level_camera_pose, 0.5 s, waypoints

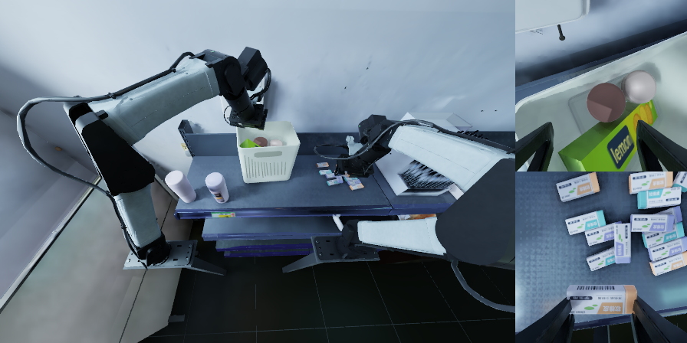R 347 453 339, 3 98 22, 99 0 -14, 52. L -12 316 451, 23 85 47, 95 -9 -30, 71. Camera 553, 1 79 61, 100 -2 0
R587613335503598522599500486052 L497579363523585547595491470071

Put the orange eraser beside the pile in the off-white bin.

R569584346498595530599506488041 L477565343525580555593496464071
